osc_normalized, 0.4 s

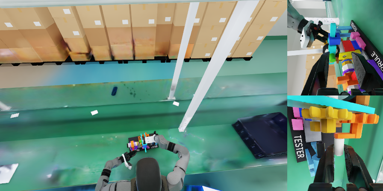R 356 -62 106, 45 31 -84, 86 10 50, 14. L 238 78 109, 41 -89 -18, -7 16 -98, 36. Camera -47 25 1129, 66 -4 -75, -7 -100 -1

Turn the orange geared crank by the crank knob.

[0.086, 0.012, -0.073, 0.000, 0.000, 0.000, 0.70, 0.000, 0.000, 0.000, 0.000, 0.000, 0.000, 0.12]
